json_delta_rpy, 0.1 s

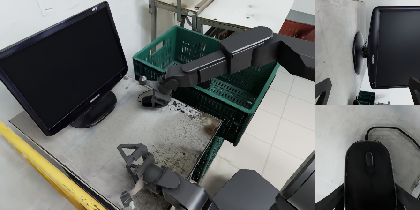R 560 130 42, 36 21 -91, 67 -74 10, 57. L 385 390 113, 96 24 -17, 16 4 99, 99. Camera 101 502 677, 51 -43 -75, -64 -77 0

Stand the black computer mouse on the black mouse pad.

{"right": {"position": {"x": 0.1, "y": -0.2, "z": 4.2}, "rotation": {"roll": 0.3, "pitch": -0.4, "yaw": 0.0}, "grip": 0.52}, "left": {"grip": 1.00}}
